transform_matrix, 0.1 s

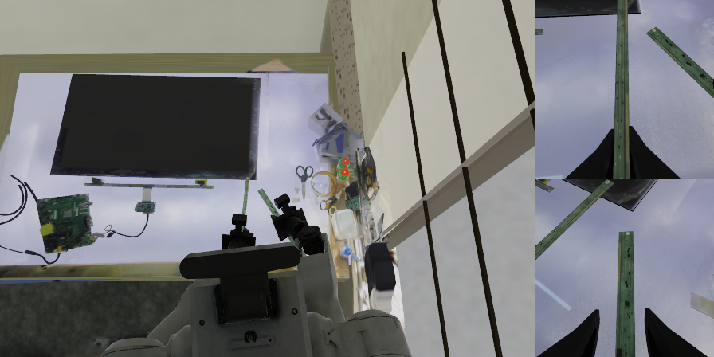R 409 -90 40, 60 38 -70, 44 -89 -11, 39. L 371 31 41, 70 -13 -70, -19 -98 0, 12. Camera 44 -38 1406, 34 -2 -94, -10 -100 -1
right matrix: 0.665 0.442 0.602 0.409 0.245 -0.891 0.383 -0.090 0.705 -0.107 -0.701 0.040; gripper: 0.039
left matrix: 0.691 -0.188 0.698 0.371 -0.135 -0.982 -0.132 0.031 0.710 -0.003 -0.704 0.041; gripper: 0.012

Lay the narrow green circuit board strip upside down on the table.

right matrix: 0.666 0.440 0.603 0.410 0.246 -0.892 0.379 -0.091 0.705 -0.104 -0.702 0.035; gripper: 0.040
left matrix: 0.685 -0.185 0.705 0.370 -0.137 -0.983 -0.124 0.027 0.716 -0.011 -0.698 0.037; gripper: 0.005
